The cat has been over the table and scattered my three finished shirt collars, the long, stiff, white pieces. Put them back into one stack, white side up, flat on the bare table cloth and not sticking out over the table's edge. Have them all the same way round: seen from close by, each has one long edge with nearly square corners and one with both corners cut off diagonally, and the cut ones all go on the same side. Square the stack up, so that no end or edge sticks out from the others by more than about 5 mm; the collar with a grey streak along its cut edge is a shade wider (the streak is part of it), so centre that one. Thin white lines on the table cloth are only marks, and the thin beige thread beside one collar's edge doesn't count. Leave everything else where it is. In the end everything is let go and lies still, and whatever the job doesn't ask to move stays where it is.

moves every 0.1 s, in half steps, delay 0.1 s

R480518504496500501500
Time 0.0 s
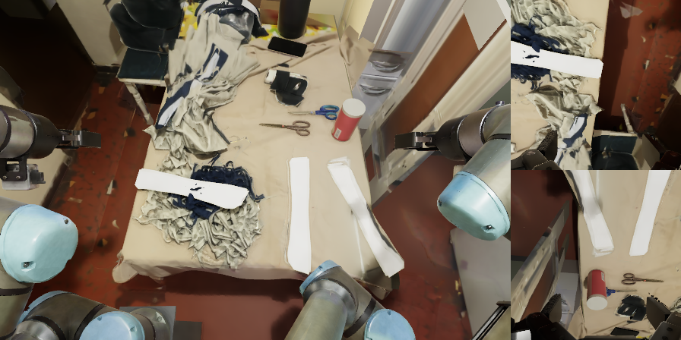C562 R592629335500588548400499501088 L411630335498587549400499499087

R461536511494500500500
R427566519481502500500
R411582523472504502500
R395596526464504501500
R397598527464504501500
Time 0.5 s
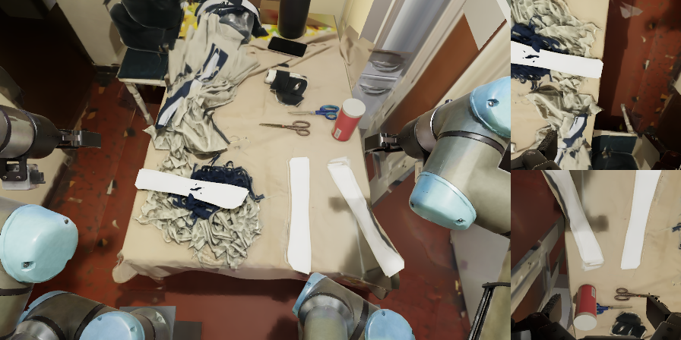C562 R577644339500594533400499503088 L411630335498587549400499499087

R393598527462504501500
R395596528464506501500
R398590525465504499500
R404586525466504500500
R425566518477502501500
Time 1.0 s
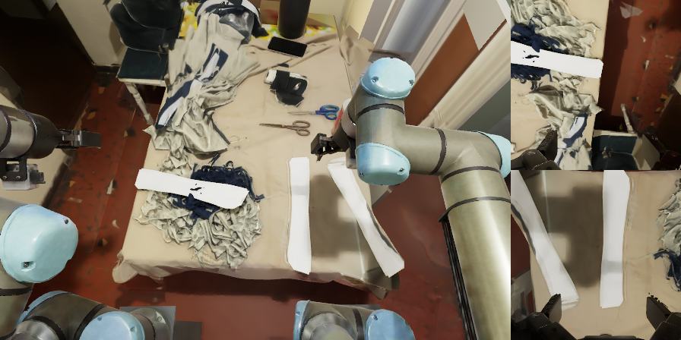C562 R553665344500600505400500506088 L411630335498587549400499499087

R443552516487502500500
R472524508
R488512505
hold
hold
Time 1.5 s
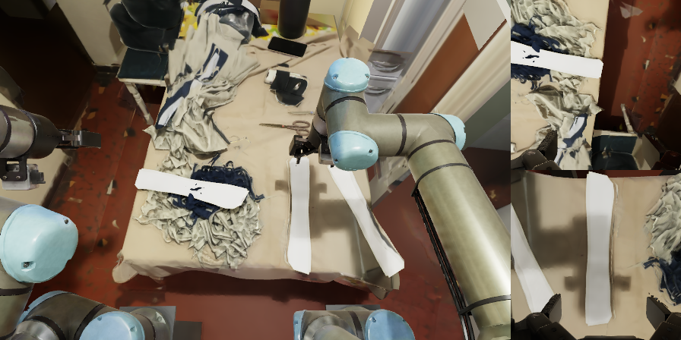C562 R546672346500600500400500507088 L411630335498587549400499499087

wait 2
R499524496
R499548489
R496592478
R496614474
R495634469
R497636470
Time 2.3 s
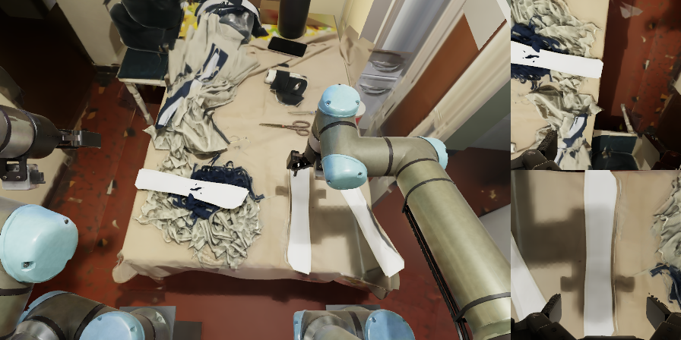C562 R546688343500600500400500507088 L411630335498587549400499499087

R496638472
R496640474
R496638480
R497634482
R499604491
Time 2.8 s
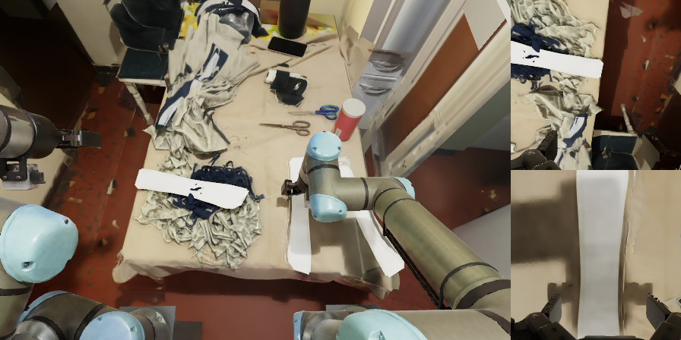C562 R545722338500600500400500507088 L411630335498587549400499499087

R498578493
R499546497
R499534496
R499518497
R499512497
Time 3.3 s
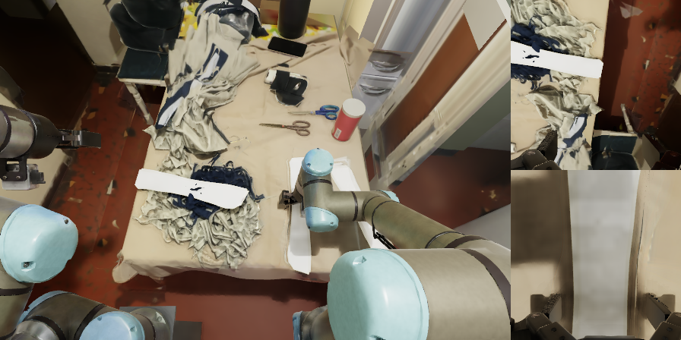C562 R545734337500600500400500507088 L411630335498587549400499499087

R501506498
R501504498
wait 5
R499502497
R500502500
hold
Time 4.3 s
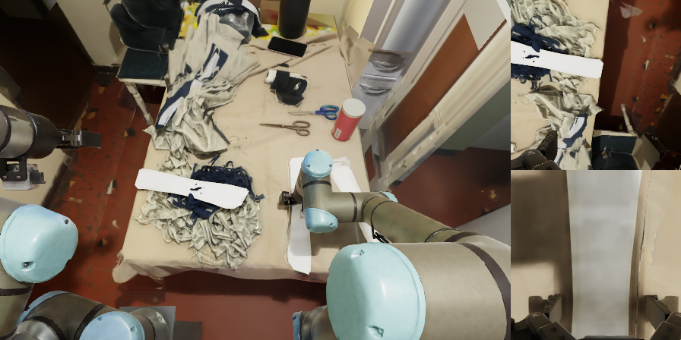C562 R545735337500600500400500507088 L411630335498587549400499499087

hold
hold
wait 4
R500500500500502500482
R500500500500502500482
R500500500500502500484
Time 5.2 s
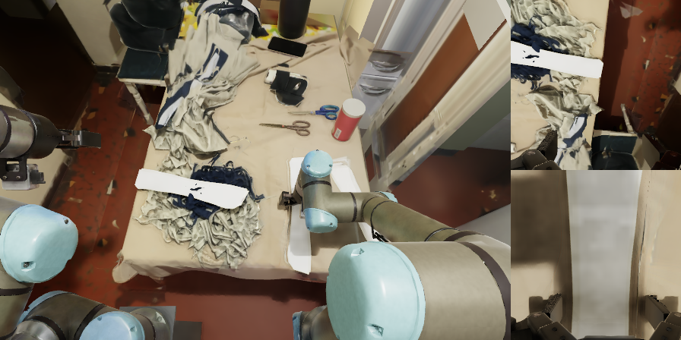C562 R545735337500600500400500507081 L411630335498587549400499499087

R501500498500502500495
R501500498500502500495
R501500498500500500495
R498500499
hold
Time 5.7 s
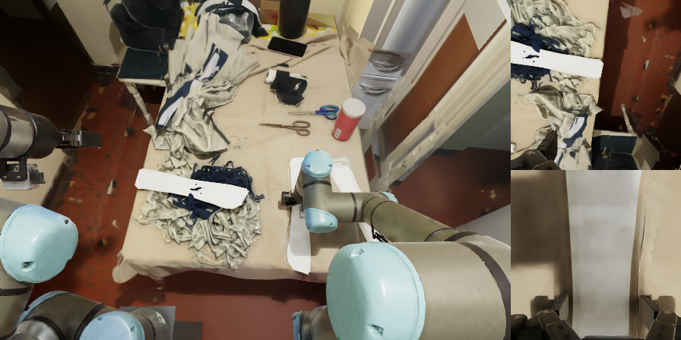C562 R545735337500600500400500507075 L411630335498587549400499499087

hold
hold
R500484506
R501466511
R504468547
R506484575
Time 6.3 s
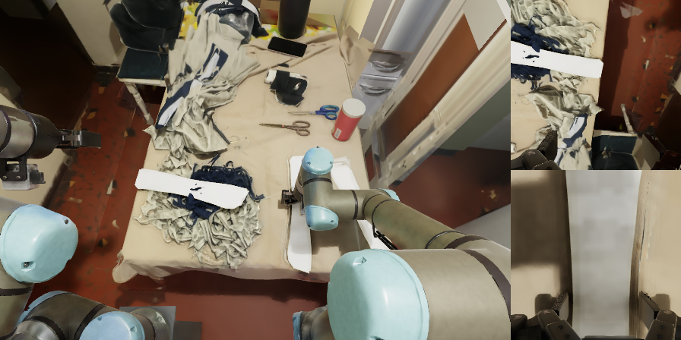C562 R545730339500600500400500508075 L411630335498587549400499499087

R507504578
R504512554
R502518526
R502516513
R501512503
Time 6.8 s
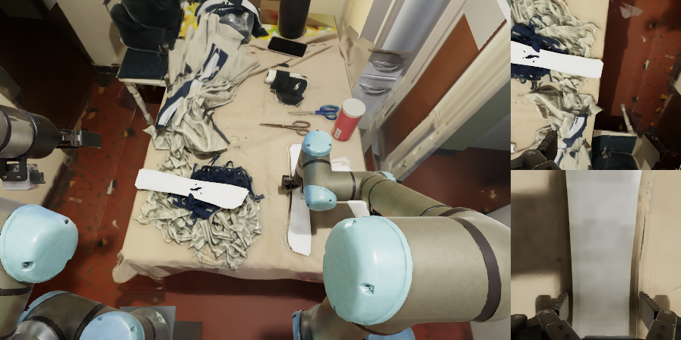C562 R546733350500600500400500508075 L411630335498587549400499499087

R502510501
R500506500
hold
hold
hold
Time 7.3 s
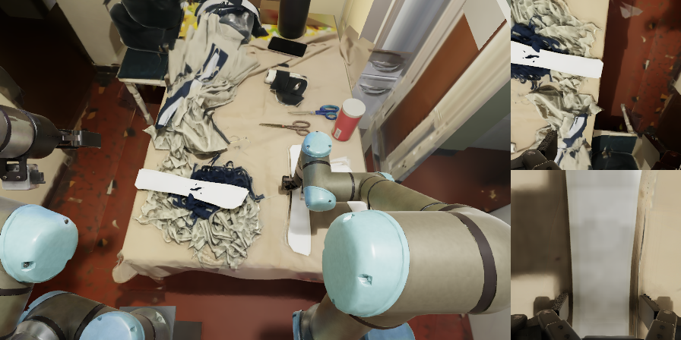C562 R546734350500600500400500508075 L411630335498587549400499499087

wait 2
R500500500499500502514
R500500500499500502513
R500472500500500500513
R500444500
R499398502502488501500
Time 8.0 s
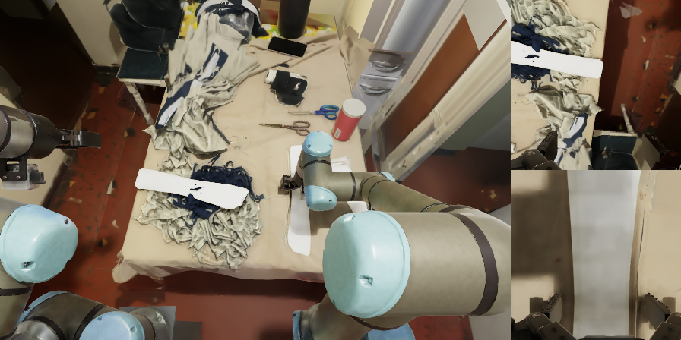C562 R546730350500600500400500507088 L411630335498587549400499499087

R499376502502476501500
R493356502502458501500
R487356500500450500500
R453368496500444500500
R427382494500446500500
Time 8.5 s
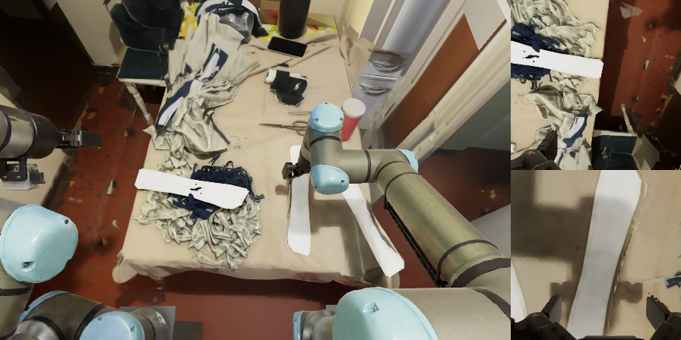C562 R543700350500600499403500477088 L411630335498587549400499499087

R388418488502446501500
R374442486502444501500
R359466481500444500500
R361472484500444500500
R359476483500444500500
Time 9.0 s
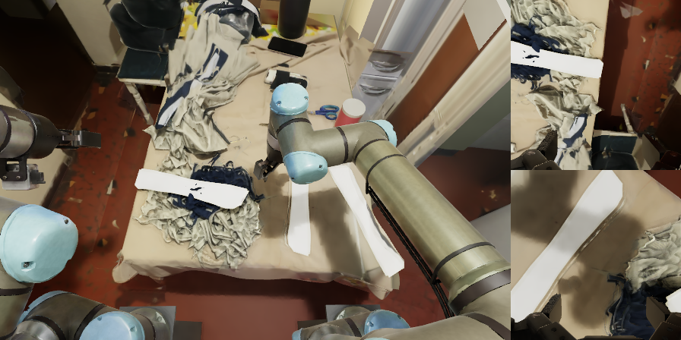C562 R515687347500600500421500438088 L411630335498587549400499499087

R359478483500444500500
R357476482500444500500
R359478483500444500500
R365478483500448500500
R371480485498454499500
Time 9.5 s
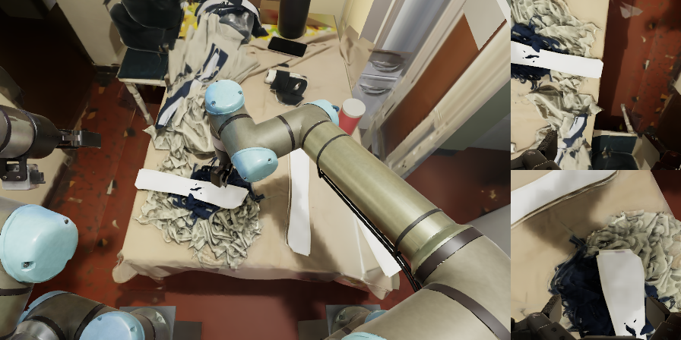C562 R483682343500600500456500410088 L411630335498587549400499499087

R399482487500472500500
R423488491500484500500
R464494495
R485496500
R500498500
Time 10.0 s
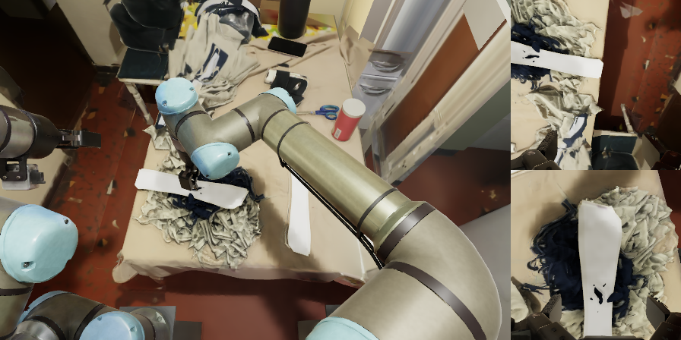C562 R468680341500600500468500405088 L411630335498587549400499499087

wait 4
R497520497502500494500
R494542494501500490500
R494582492503500476500
R498606493506500466500
R508614496508500463500
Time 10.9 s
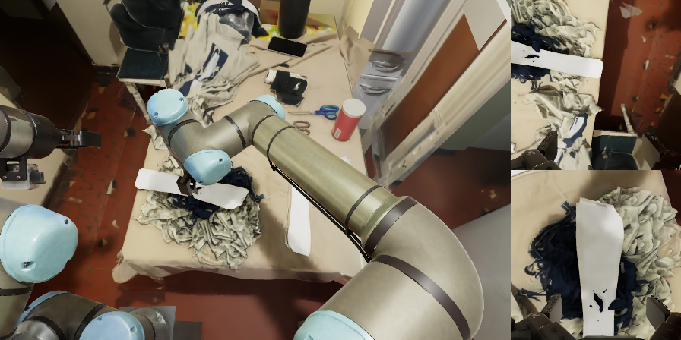C562 R467691340513599502469506405088 L411630335498587549400499499087

R517608499507500464500
R521580500503500478500
R516560501502498488500
R510534501
R508526502
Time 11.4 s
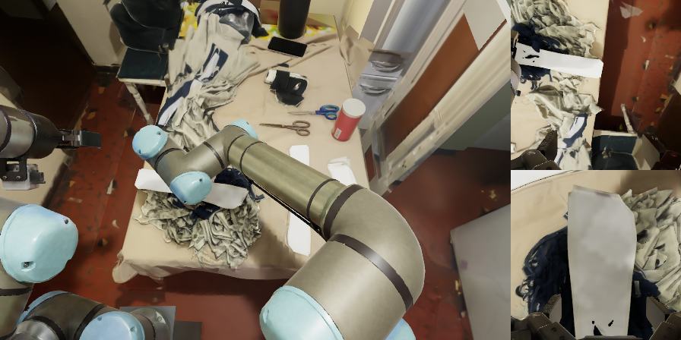C562 R471708340528596506471514405088 L411630335498587549400499499087

R504516499
R504512499
R503508499
R502506501
R502504501
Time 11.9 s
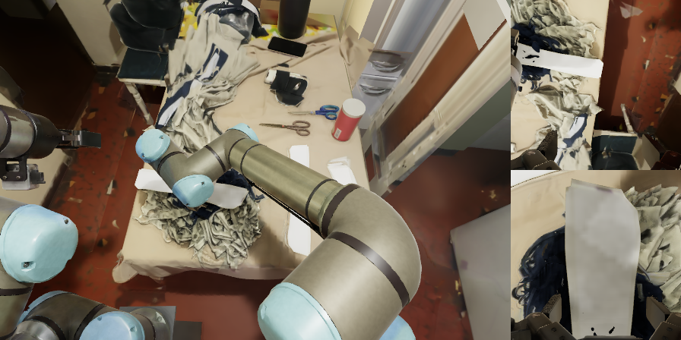C562 R471710340528596506471514405088 L411630335498587549400499499087

R502504501
hold
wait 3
R500500500500502500482
R500500500500502500482
R500500500500502500484
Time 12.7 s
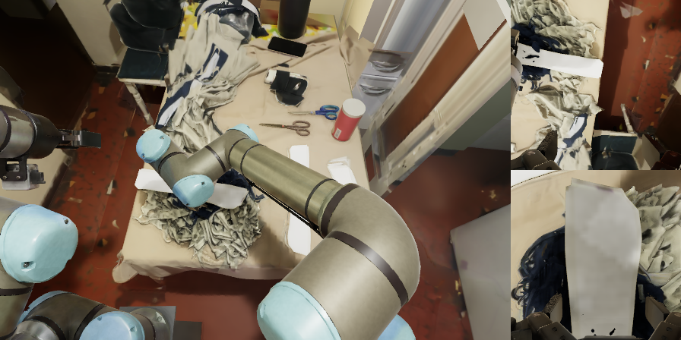C562 R471710340529596505470514406076 L411630335498587549400499499087

R500498500500500500495
R500498500500500500495
R500500500500500500495
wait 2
R500478500499500504490
R502456501500500506490
R540446494499514525490
R576452486500526542490
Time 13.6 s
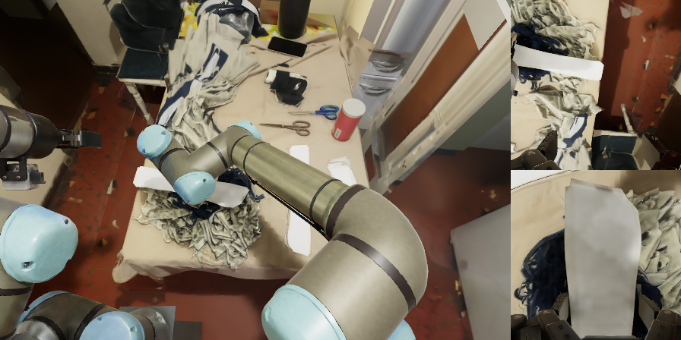C562 R472705340524597504468512406076 L411630335498587549400499499087

R615480480498548546490
R624502478499558537490
R633522477500570519490
R633522477501570509490
R632524479500570500490
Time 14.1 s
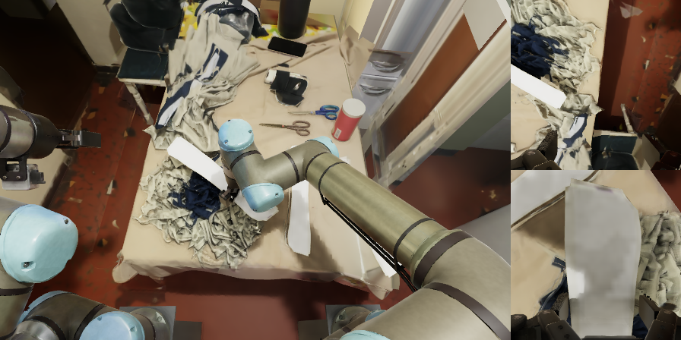C562 R498704336500600500432500426076 L411630335498587549400499499087

R634524479500570500490
R633524477500570500490
R633524477500570500490
R630536480500570500490
R624550480502570501490
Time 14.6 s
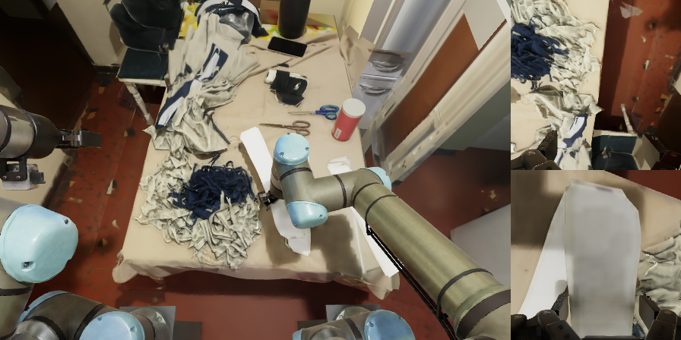C562 R531710331500600500402500479076 L411630335498587549400499499087

R593580483502558501490
R565600487500546500490
R527594494498522499490
R511574497498508499490
R500544500
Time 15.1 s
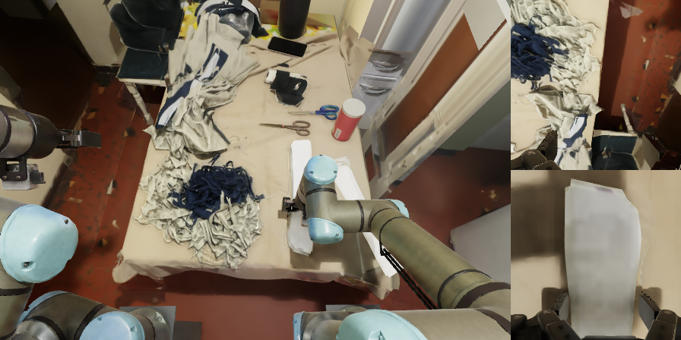C562 R545729329500600500400500509076 L411630335498587549400499499087

R499532497
R499516497
R499514497500502500490
R501506498
R501504498
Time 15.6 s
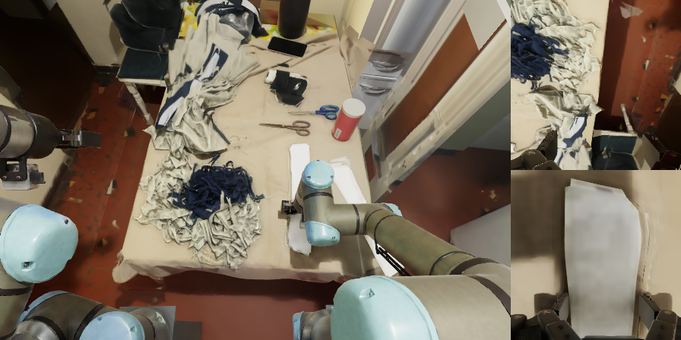C562 R544733329500600500400500510076 L411630335498587549400499499087

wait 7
R500500500500498500490
hold
hold
R500498500500500500514
R500498500500500500512
